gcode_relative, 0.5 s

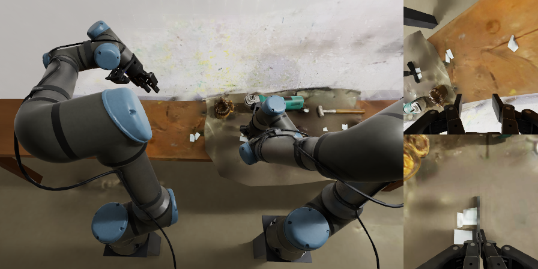R 433 -194 21, 19 9 -98, -13 -98 -12, 5. L 550 247 204, -6 -42 -90, 38 83 -41, 51. Camera -134 1 953, 52 3 -85, 3 -100 -1

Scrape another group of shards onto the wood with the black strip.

T1 G91 G1 X3.4 Y27.9 Z0.9 A0.0 B0.0 C1.0 S19.9
T2 G91 G1 X0.0 Y0.0 Z0.0 A0.0 B0.0 C0.0 S50.4
